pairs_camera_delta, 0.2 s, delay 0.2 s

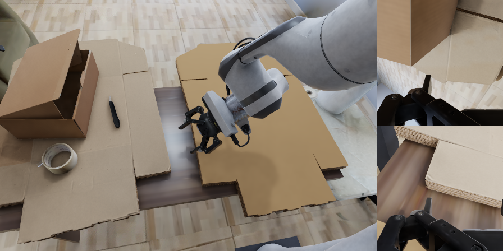R -12 50 714, -78 53 33, -43 -84 33, 88. L -673 -242 758, 31 -2 95, -83 47 29, 88. Camera 718, 10 -53 -84

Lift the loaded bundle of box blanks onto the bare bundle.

R: position x=-26 y=+5 z=+18 rotation rx=-6.1 ry=+1.2 rz=+6.1 | L: position x=-10 y=-15 z=+43 rotation rx=+7.8 ry=+3.6 rz=-1.2
